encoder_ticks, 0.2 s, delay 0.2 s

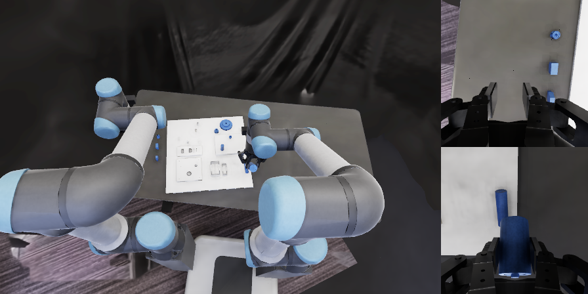R joints -173 -88 128 -115 -90 -3, 327 -75 79, -26 -4 -96, 17 -98 -1, 31. L joints -171 -91 123 -122 -90 -1, 399 447 143, 0 0 -100, 17 -99 0, 28. Camera -151 37 1080, 48 3 -87, 8 -100 1
84,1048,3508,735,1019,2015,31,104,1012,3451,655,1024,2039,28

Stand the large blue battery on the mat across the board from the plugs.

46,1111,3443,862,997,1986,0,104,1012,3451,655,1024,2039,28
